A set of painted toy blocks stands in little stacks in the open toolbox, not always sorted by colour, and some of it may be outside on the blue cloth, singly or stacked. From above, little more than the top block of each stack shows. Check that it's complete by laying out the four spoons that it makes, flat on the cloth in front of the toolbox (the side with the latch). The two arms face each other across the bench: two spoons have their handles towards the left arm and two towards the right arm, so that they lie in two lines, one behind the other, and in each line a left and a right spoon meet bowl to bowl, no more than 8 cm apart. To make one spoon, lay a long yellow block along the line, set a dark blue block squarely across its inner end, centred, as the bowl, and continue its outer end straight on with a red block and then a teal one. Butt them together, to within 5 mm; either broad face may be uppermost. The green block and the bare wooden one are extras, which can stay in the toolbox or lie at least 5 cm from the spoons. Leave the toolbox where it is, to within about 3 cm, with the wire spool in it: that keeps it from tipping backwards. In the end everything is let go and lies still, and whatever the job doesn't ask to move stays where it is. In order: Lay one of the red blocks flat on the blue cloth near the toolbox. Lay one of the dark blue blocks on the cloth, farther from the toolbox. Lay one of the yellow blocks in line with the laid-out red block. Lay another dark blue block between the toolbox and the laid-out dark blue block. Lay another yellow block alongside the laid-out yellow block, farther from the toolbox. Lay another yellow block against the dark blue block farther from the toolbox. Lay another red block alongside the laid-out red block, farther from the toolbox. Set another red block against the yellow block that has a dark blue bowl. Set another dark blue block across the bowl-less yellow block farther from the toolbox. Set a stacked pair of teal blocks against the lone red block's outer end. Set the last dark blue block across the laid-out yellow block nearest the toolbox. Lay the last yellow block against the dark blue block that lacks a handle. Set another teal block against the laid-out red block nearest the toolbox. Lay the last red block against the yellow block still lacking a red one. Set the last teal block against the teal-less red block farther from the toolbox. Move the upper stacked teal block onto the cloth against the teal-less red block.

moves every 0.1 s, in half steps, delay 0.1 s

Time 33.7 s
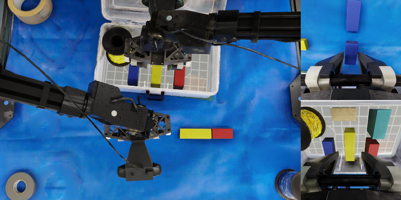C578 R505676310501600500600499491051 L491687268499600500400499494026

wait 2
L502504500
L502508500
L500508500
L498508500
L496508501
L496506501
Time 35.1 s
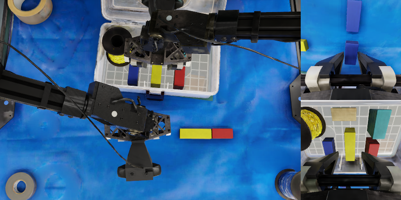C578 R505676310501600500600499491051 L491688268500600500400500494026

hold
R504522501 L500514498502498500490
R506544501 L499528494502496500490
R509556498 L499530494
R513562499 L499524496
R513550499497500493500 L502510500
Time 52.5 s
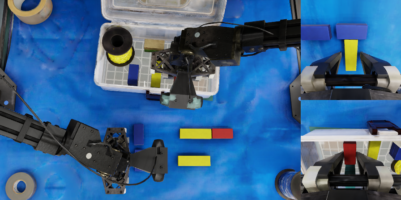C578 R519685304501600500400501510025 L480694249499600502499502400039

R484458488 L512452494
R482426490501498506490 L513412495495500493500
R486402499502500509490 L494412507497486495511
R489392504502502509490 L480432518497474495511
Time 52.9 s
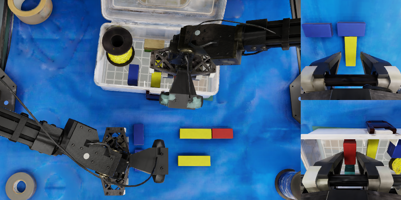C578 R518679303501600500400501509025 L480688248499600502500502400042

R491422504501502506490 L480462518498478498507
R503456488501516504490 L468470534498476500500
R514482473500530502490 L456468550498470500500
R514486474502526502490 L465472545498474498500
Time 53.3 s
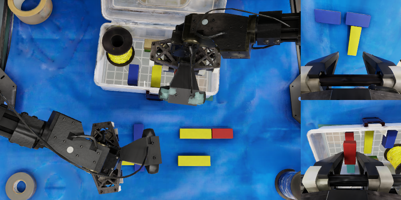C578 R519670303500600500401500516025 L475681251500600501514501401051

R518490459500522502490 L469474555498474498500
R524490446501526504490 L469474565500472498500
R524490446501524504490 L471474563500474498500
R526490440499524504490 L491472568498474498500
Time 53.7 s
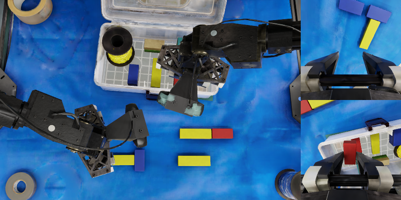C578 R523670297501600500406501534025 L469677260500600501530501405051

R530492439499528504490 L506468573498472498500
R527492443499526504490 L513470571498472498500
R529490437499526504490 L523474571500472498500
R534492432500530502490 L536476568500470500500
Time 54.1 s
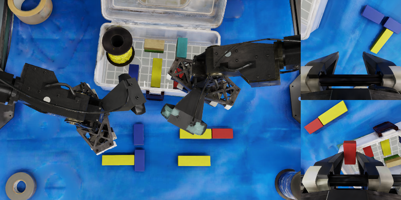C578 R528670288500600500414500550025 L469674272500600501544501410051

R528492441500524502490 L542476559500474500500
R530500439500524502490 L551486557500472500500
R533508436500530502490 L561488555500470498500
R528508441499526504490 L554492549500474498500
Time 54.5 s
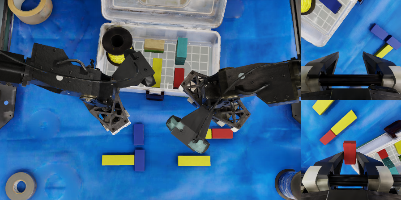C578 R533671278501600500425501566025 L476671281500600501558501419051

R528508439499524504490 L559494548500474498500
R530512439499528504490 L569494548498472498500
R526510447500522502490 L562494543500476500500
R526512448500522502490 L564494543500474500500
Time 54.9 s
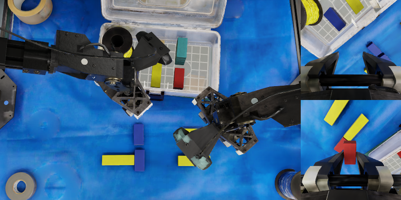C578 R539673268500600500438500579025 L486671289500600501570501429051

R526512450500526502490 L570492543500470498500
R522510456499522504490 L563492539500474498500
R520514455500522502490 L566492542500474498500
R522520456500526500490 L573492541500470498500
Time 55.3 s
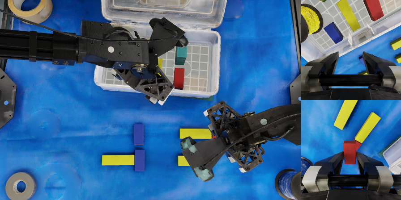C578 R543676261500600500452500588025 L496671294499600501581502441051

R518518465500520500490 L556492535500476498500
R517520469500522500490 L556490535501476496500
R516520467502528500490 L564488535501472496500
R517526469502534500490 L564492535500468498500
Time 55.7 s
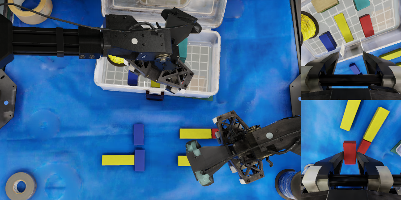C578 R546679255500600500467500595025 L506672299499600501589502454051

R515526471500534500490 L558494536500466498500
R508528481500534500490 L550500532500466498500
R504528491502534500490 L545504529500466498500
R501526494502526500490 L537506527500466498500
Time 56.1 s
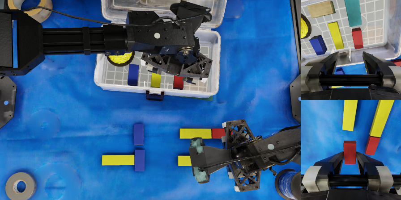C578 R549683252500600500490500600025 L515674303498600501596503473051

R503524497502520500490 L532506524500466498500
R503516497500510500490 L520498519500478498500
R501512496 L511500515500490498500
R501514496 L505502513
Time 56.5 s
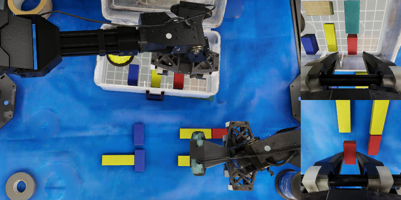C578 R549686252500600500502500600025 L519677305496600500599504489051

R500512498 L505500513
R500508498 L503502513
R500504498 L501504513
R502504498 L499504512
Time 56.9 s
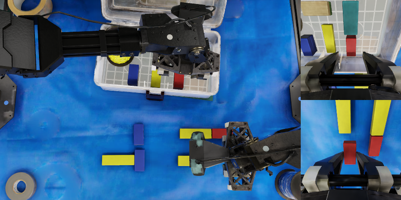C578 R549688252500600500503500600025 L520678305497600500599503489051

R502504498 L497506512
L497508512
L497504512
L497500512
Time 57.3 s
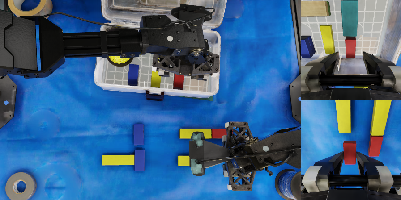C578 R549688252500600500503500600025 L520680305497600500599503489051

L497496512
L497496512
L498494510
L498494508
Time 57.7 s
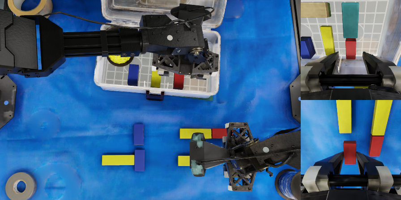C578 R549688252500600500502500600025 L520681306497600500599503490051

L499494504
L500496500
L500494498
L500494498
L502494498
L502494498
L502494498
L502494498
L502494498
L500496498
L502494498
L500496498
hold
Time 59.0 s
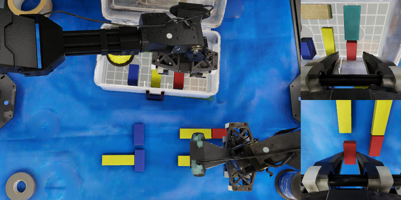C578 R549688252500600500502500600025 L520681307497600500600503490051

hold
hold
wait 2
R500512498 L498522500
R501524496 L494546499500502500500
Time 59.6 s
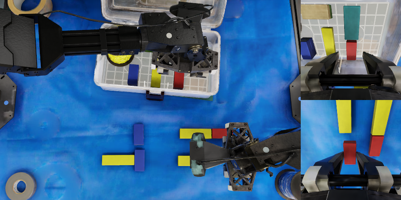C578 R549688252500600500502500600025 L520681307498600501600503490051

R492526492 L496552499
R482520490500500502490 L496550499
R476510486 L496536501
R471502483 L494532501
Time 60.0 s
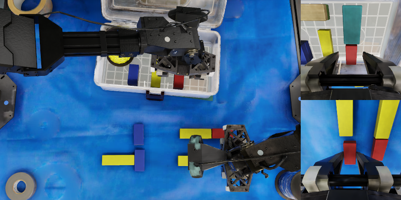C578 R548693251501600500502500600025 L520685307500600501600500490051

R474498486 L494526499
R478498489 L496524499
R485498493 L494524499
R487496493 L494524499
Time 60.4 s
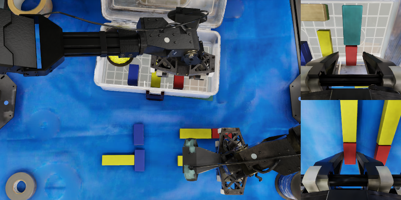C578 R546693249500600500502500600025 L520686307500600501600500490051

R491496496500500502516 L496520499499502504463
R491498496500500502516 L496516499500502502463
R491496496499500504511 L498510500500500500476
R493496496 L500504500500500500489
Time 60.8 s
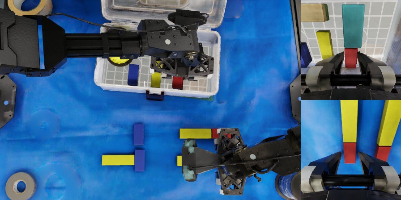C578 R545693249500600500502500600039 L519688307498600501599502490026

R491466496 L498504500500500500489
R493436496 L498504500500500500489
R495426497497500505500
R497450497 L506484501501500496490
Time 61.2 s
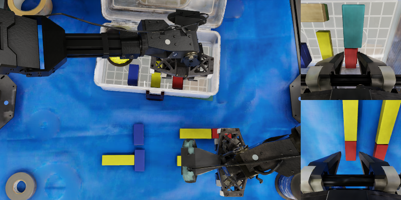C578 R544688249500600500502500600039 L519689307498600501599502490026

R496476499 L512464501502500492490
R496488499 L508468492501500494490
R496490499 L504472480501502496490
R496490499 L508442481499502494490
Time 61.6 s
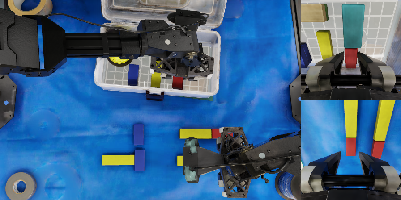C578 R544684249499600500502500600039 L519688306498600501599502490026

R496492499 L509414486499502494490
R498494500 L514408493500500492490
R498496500 L516396504502498490490
L510390508502498490490
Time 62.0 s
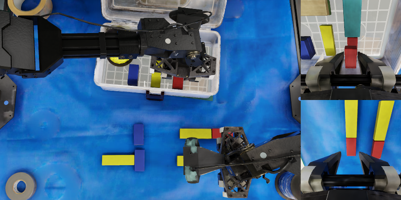C578 R544684248498600499502501600039 L519681304497600500599503488026

L508392510502496490490
L493424496502512492490
L477456485501530494490
L458470466501540496490
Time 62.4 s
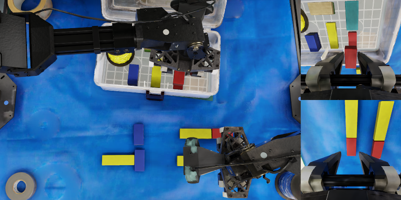C578 R544683248497600499502501600039 L518671304498600501599502484026

L448478449501542496490
L465476457499528494490
R512494511500510498517 L463478455499526494490
R524488522501520496517 L453482454499526496490
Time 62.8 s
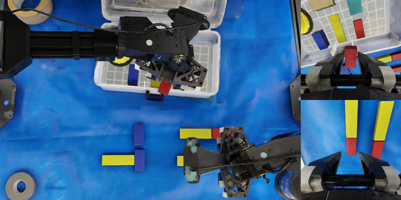C578 R544683248497600499502501600043 L510671297498600501593502463026

R533486528501524496509 L447482451501528496490
R537486543503526495500 L447482443499530494490
R539486554503526497500 L444484440499532496490
R537486555501526496500 L445484443499530496490
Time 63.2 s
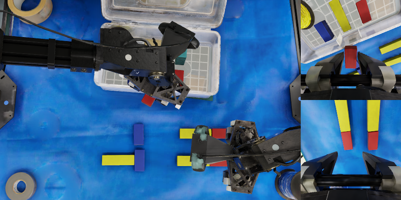C578 R548679252497600499516501599056 L501670289498600501585502447026

R528486568501526496500 L443490442501530496490
R517484578501526496500 L441498442501530496490
R513486581503526497500 L443502444501530496490
R495488577503526495500 L443504444498530498490
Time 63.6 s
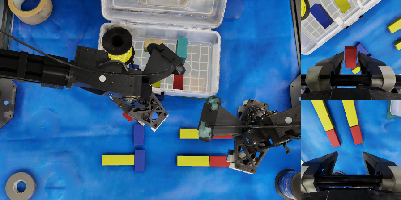C578 R551674263497600499531502595056 L491671279499600501574502432026

R478486571503526495500 L444506446498530498490
R464484570501526496500 L442508446498530498490
R451488565500526498500 L446508447498530498490
R443498563501526496500 L450506450498528498490
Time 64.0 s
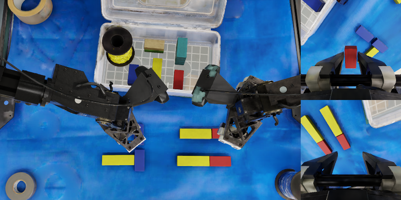C578 R547670276498600500546501589056 L481673270499600501560502420026

R444504555501524496500 L453508454500526498490
R441506550501526496500 L458508458500526498490
R436506549500526498500 L460510460498528498490
R436508545500526498500 L465508465498526498490
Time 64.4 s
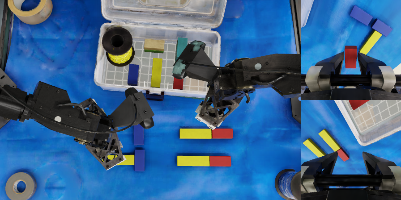C578 R537669285498600500559501581056 L472675262500600502546502411026

R435508543500526498500 L468512468500526500490
R429508541500528498500 L470512469500528500490
R432506538500526498500 L471514473500526500490
R432506540500526498500 L475512476500526500490
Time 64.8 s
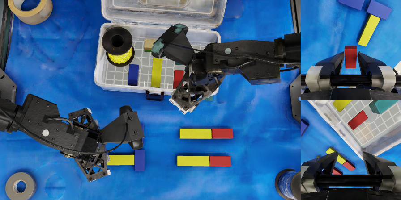C578 R525669292498600500571501570056 L467678256499600502530502405026

R428506539500526498500 L476512478500526500490
R432506538500524498500 L478512479500524500490
R430506537500526498500 L480514481500528500490
R426504537500530498500 L482518481498532500490
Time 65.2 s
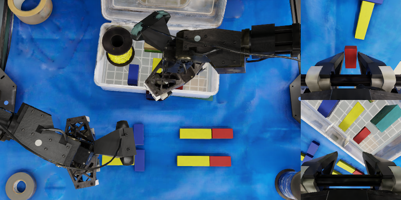C578 R513670298498600500581501559056 L462681253499600502515502401026

R442504528500524498500 L489514487498524500490
R447506527500524498500 L492518492500514500490
R442504528500528500500 L495522497500510500490
R442508530500532498500 L497526497500508502490
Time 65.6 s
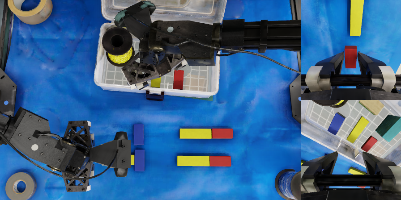C578 R502670302499600500589501545056 L461683251500600501501501400026

R446510529500532498500 L497528497
R453516524500532498500 L496526499
R458518521500532498500 L496524499
R467522519500534498500 L496520499
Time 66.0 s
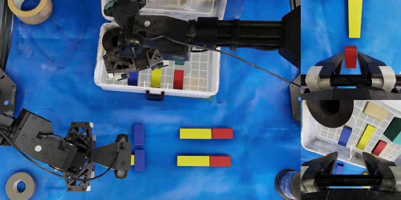C578 R493672305500600500596500527056 L461686251501600501499501400026

R474522517500532498500 L496514499
R485514511500522500500 L496508499
R494514509500510500500 L494508501
R499516506 L494508501
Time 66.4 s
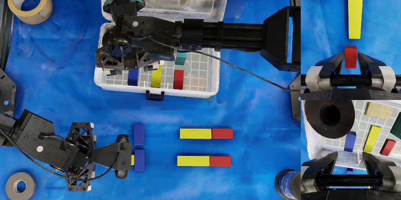C578 R489675307501600500599499511056 L461687251501600501499501400026

R500516508 L496508499
R501518506 L498506500
R505522507
R507522504
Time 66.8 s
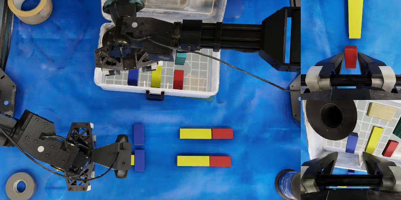C578 R488677307499600500599501511056 L460688251500600501499501400026

R509522506
R507522504
R507520504
R507514506
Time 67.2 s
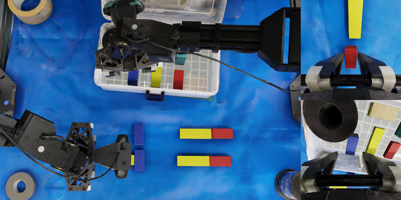C578 R488679307499600500599501511056 L460688251500600501499501400026

R509510506
R507510504
R507510504
R507508506
R507508506
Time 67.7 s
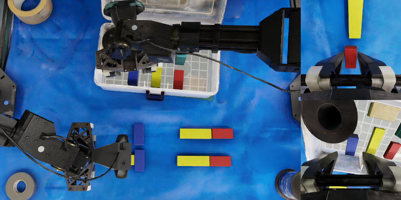C578 R488680307500600500599500510056 L460688251499600501499501400026

R505504503
R504502501
R500500500
hold
